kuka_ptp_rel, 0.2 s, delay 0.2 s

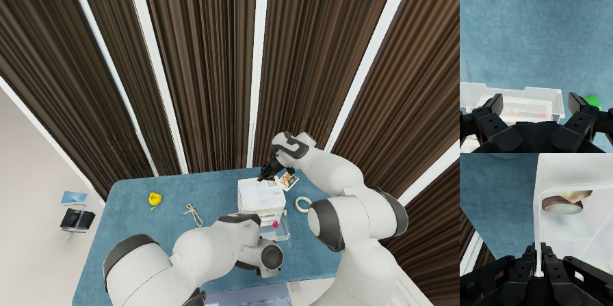R joints 9 17 -6 -109 46 115 17, 592 -79 241, -7 62 -78, -99 -12 -1, 5. L joints -35 -9 -13 -161 58 160 22, 284 -45 131, 43 1 -91, -18 98 -7, 85. Camera -70 67 1103, 70 1 -71, -1 -100 -2

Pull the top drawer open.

R: GRIP(0.0)
L: PTP_REL {A1 2.86, A2 3.42, A3 -1.12, A4 3.17, A5 6.16, A6 -1.53, A7 -3.10}
L: GRIP(84.9)
